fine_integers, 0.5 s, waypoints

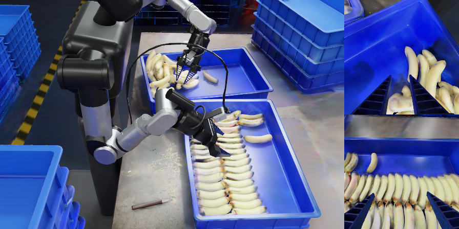R 440 -225 154, 80 10 -59, 13 -99 0, 103. L 286 220 103, -39 -38 -84, -88 41 23, 37. Camera 243 -1012 1001, 0 74 -67, 100 1 2
44049,-22550,15445,-27466,-1762,-13939,10340,28580,21987,10262,14496,-21161,1308,3696

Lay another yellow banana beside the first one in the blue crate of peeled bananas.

44049,-22550,15445,-27465,-1762,-13939,10340,24240,25360,8235,11860,-23427,3284,3900
